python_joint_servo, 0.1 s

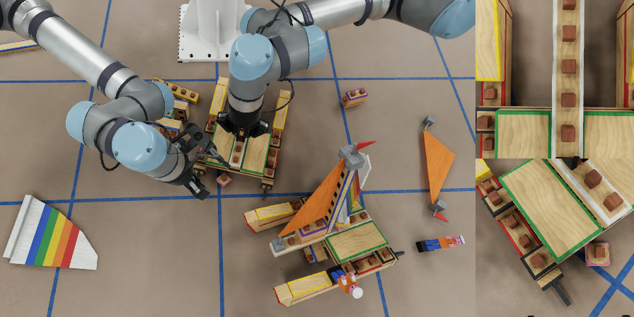R joints 44 -38 64 -73 133 -70, 573 -76 72, -17 20 -97, 77 63 0, 82. L joints -33 -139 -86 -87 -113 -231, 467 54 97, -1 0 -100, 27 96 0, 14. Camera 851 -9 816, -41 6 -91, 5 100 5
right.servo_j([0.764, -0.667, 1.109, -1.283, 2.325, -1.230])
right.gripper.move(0.082)
left.servo_j([-0.577, -2.423, -1.498, -1.517, -1.967, -4.033])
left.gripper.move(0.014)

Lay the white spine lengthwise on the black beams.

right.gripper.move(0.081)
left.servo_j([-0.576, -2.419, -1.495, -1.523, -1.966, -4.034])
left.gripper.move(0.000)
